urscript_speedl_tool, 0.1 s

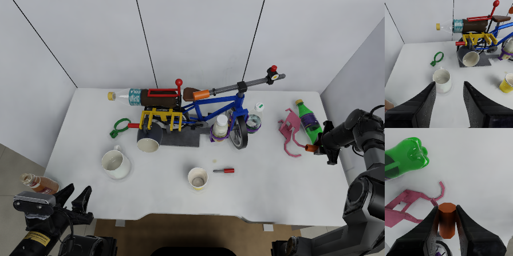R 431 711 313, -5 99 10, -14 9 -99, 24. L -295 558 134, 13 49 86, 99 -1 -14, 40. Camera 850, -1 87 49, 100 1 0

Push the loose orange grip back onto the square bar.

speedl(in_tool([-0.043, -0.189, -0.105, 0.49, -0.06, -0.42]), a=5) # right
rq_move(228) # right
speedl(in_tool([0.000, 0.000, 0.000, 0.00, 0.00, 0.00]), a=5) # left
rq_move(154) # left
